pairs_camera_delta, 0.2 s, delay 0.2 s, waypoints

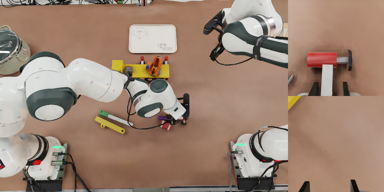R 344 -193 891, 1 34 94, 71 -66 23, 57. L 176 120 1034, 34 46 82, -10 88 -46, 36. Camera 1033, -1 -35 -94

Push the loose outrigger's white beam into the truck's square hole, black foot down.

R: position x=+0 y=+0 z=-1 rotation rx=+0.2 ry=-0.3 rz=-0.4 | L: position x=+0 y=-3 z=+2 rotation rx=+1.7 ry=-0.4 rz=+0.3 grip=-1
